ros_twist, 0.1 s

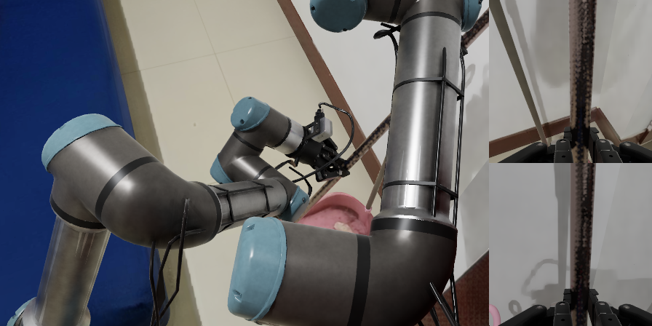R 279 -501 868, -42 -70 -58, -87 49 4, 21. L 326 -384 467, -26 -71 -65, -93 36 -2, 22. Camera -196 37 1458, 52 -17 -84, -31 -95 0

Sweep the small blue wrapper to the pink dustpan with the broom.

right_twist: {linear: {x: 0.023, y: 0.051, z: 0.041}, angular: {x: 0.00, y: 0.00, z: 0.00}}
right_gripper: {position: 0.000}
left_twist: {linear: {x: 0.025, y: 0.056, z: 0.041}, angular: {x: 0.00, y: 0.00, z: 0.00}}
left_gripper: {position: 0.000}
